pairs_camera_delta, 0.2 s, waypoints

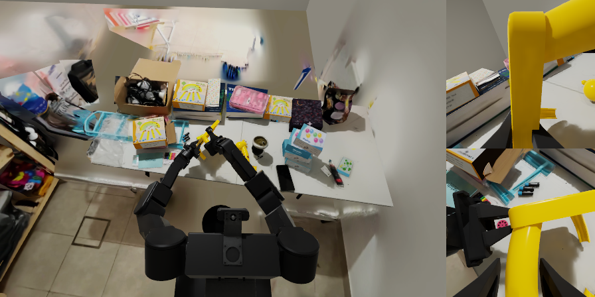R -79 -20 1236, -54 -6 84, 73 -53 43, 38. L -125 -45 1310, 60 -71 38, 76 65 1, 11. Camera 1239, 3 -54 -84

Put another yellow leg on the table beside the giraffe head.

R: position x=+1 y=-1 z=-1 rotation rx=+0.0 ry=+0.1 rz=+0.0 grip=-38 | L: position x=+0 y=+0 z=+0 rotation rx=+0.0 ry=+0.0 rz=+0.1 grip=-11
